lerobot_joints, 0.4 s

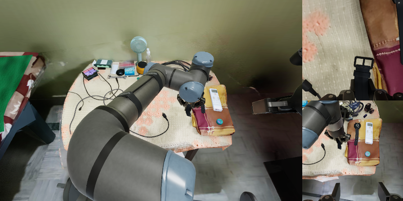R joints -73 -53 -112 -77 82 15, 374 -310 423, 48 1 -88, 1 -100 -1, 60. L joints -117 -135 -65 -71 90 -13, 624 -219 77, 0 -1 -100, -25 -97 1, 22. Camera 146 -4 762, 62 -3 -79, -4 -100 0
{"right_j1.pos": -72.5, "right_j2.pos": -53.2, "right_j3.pos": -112.1, "right_j4.pos": -77.0, "right_j5.pos": 82.4, "right_j6.pos": 14.6, "right_grip.pos": 69, "left_j1.pos": -117.2, "left_j2.pos": -134.7, "left_j3.pos": -64.6, "left_j4.pos": -70.6, "left_j5.pos": 90.0, "left_j6.pos": -12.7, "left_grip.pos": 25}

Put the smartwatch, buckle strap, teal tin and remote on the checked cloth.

{"right_j1.pos": -72.5, "right_j2.pos": -53.2, "right_j3.pos": -112.1, "right_j4.pos": -77.0, "right_j5.pos": 82.4, "right_j6.pos": 14.6, "right_grip.pos": 68, "left_j1.pos": -125.4, "left_j2.pos": -137.7, "left_j3.pos": -59.2, "left_j4.pos": -73.2, "left_j5.pos": 89.8, "left_j6.pos": -29.8, "left_grip.pos": 0}
